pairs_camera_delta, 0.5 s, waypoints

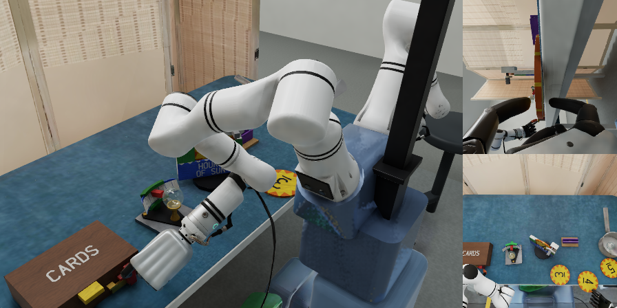R 344 38 1328, -100 -8 4, -5 85 52, 24, tips 2 94 119, -11 118 154, -18 81 95, -35 85 84, -51 84 72. L -198 239 900, -62 31 72, -59 42 -69, 36, tips 2 89 128, 20 121 158, 26 76 99, 42 76 86, 54 81 69. Camera 762, 0 -84 -55

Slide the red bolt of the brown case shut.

R: position x=+0 y=-3 z=+5 rotation rx=+0.1 ry=-6.7 rz=-4.3 grip=+7 thumb thumb_x=+0 thumb_y=+0 thumb_z=-1 index index_x=+0 index_y=-1 index_z=+0 | L: position x=+0 y=+1 z=+0 rotation rx=+0.0 ry=+0.0 rz=+0.0 grip=-3 thumb thumb_x=+0 thumb_y=+0 thumb_z=+0 index index_x=+0 index_y=+0 index_z=+0
